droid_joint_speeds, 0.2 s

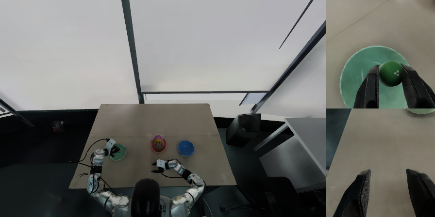R joints -48 -48 60 3 44 0 43, 252 6 58, 0 91 -42, 100 -1 -1, 42. L joints -61 74 -38 34 -40 35 -58, 374 271 131, 56 -45 -70, -61 -79 2, 24. Camera -46 -45 1077, 65 -2 -76, -1 -100 2

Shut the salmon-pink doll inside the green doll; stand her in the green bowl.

[0.00, 0.00, 0.00, 0.00, 0.00, 0.00, 0.00, 0.49, -0.01, -0.12, -0.01, 0.32, 0.10, -0.20, -0.05, 0.83]
